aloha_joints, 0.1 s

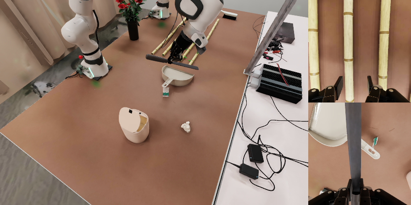R joints 8 25 3 -87 -6 84 -24, 541 -449 244, -42 -17 -89, 57 -82 -11, 17. L joints -23 4 -3 -150 -2 155 65, 399 338 69, 1 -4 -100, -100 -2 -1, 48. Camera 817 -1084 770, -32 52 -79, 87 49 -3
[-0.407, 0.073, -0.047, -2.615, -0.029, 2.704, 1.143, 0.54, 0.147, 0.443, 0.044, -1.512, -0.105, 1.467, -0.427, 0.19]

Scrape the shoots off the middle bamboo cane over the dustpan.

[-0.419, 0.110, -0.036, -2.566, 0.034, 2.669, 1.078, 0.54, 0.147, 0.443, 0.044, -1.512, -0.105, 1.467, -0.427, 0.00]
